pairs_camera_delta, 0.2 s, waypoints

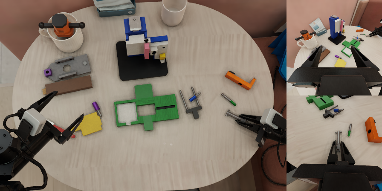R 295 72 911, -77 -26 58, 46 -85 23, 11. L -186 28 755, 61 -68 41, 78 60 -16, 87. Camera 910, 0 -26 -97

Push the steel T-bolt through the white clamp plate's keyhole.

R: position x=+1 y=-3 z=-6 rotation rx=-0.1 ry=+0.0 rz=+0.0 grip=-11 | L: position x=-3 y=+1 z=+0 rotation rx=+0.5 ry=+0.5 rz=+0.4 grip=+1
